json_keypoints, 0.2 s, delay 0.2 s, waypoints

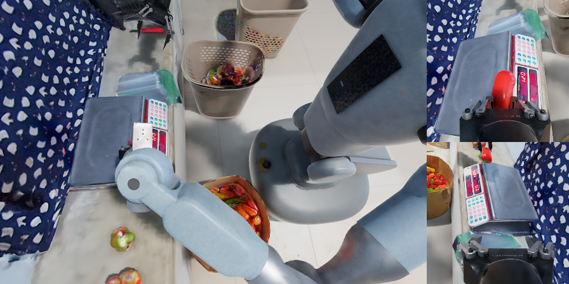R 582 -378 235, 45 54 -71, 89 -22 40, 87. L 635 1 177, 37 -51 -78, -92 -6 -39, 31. Camera 418 247 750, -4 -39 -92, -100 9 0
{"right": {"points": [527.5, -442.9, 320.1, 534.3, -365.6, 214.0, 629.6, -389.5, 256.9]}, "left": {"points": [591.0, 62.1, 270.5, 611.3, -0.5, 167.1, 658.3, 2.6, 187.0]}}

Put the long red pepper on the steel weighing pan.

{"right": {"points": [527.7, -442.9, 321.1, 533.4, -366.8, 214.0, 629.5, -390.1, 256.7]}, "left": {"points": [675.3, -27.3, 272.4, 698.3, -88.7, 169.9, 735.7, -85.4, 184.2]}}
